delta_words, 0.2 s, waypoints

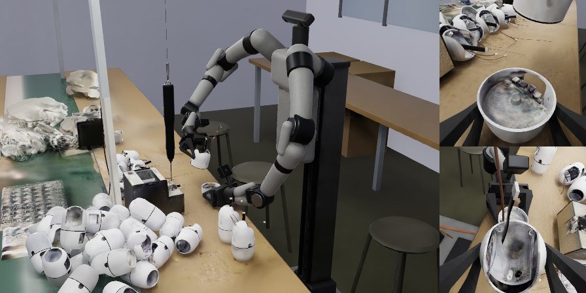R -71 720 1867, 39 53 -76, -81 -19 -55, 67. L -29 830 1772, -68 23 69, 71 0 70, 68. Camera 857, 0 34 94, 100 0 0

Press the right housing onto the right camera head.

R right 6 near 12 tipnear 1 cw 2 tipright 3 close 11 L right 0 close 8
